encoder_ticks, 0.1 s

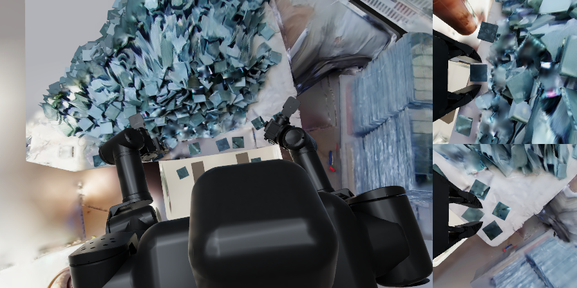R joints -1 -7 5 -82 -67 36 -60, 375 -262 29, 21 -20 -96, -68 -73 0, 36. L joints -17 2 8 -70 31 79 31, 373 238 10, 4 1 -100, 24 -97 0, 60. Camera 84 40 1166, 24 -5 -97, -18 -98 0
2034,1966,2101,1120,1291,2461,1368,36,1858,2072,2136,1251,2397,2943,2398,60

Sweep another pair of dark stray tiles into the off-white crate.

1986,1915,2158,1191,1238,2415,1385,35,1853,2109,2064,1264,2454,2934,2398,50
